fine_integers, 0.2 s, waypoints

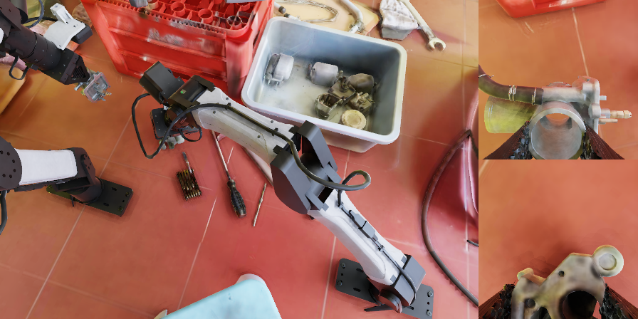R 209 229 41, 12 43 -89, 62 -73 -27, 56. L 214 424 174, 35 -9 -93, -22 -98 1, 33. Camera -113 -59 728, 39 12 -91, 31 -95 1
20932,22888,4074,-25891,-8681,-3623,5647,21355,42429,17367,30228,-3347,5606,3283

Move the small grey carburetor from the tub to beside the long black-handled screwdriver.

21906,24125,4938,-25504,-8426,-4535,1644,21355,42429,17367,30228,-3347,5606,0
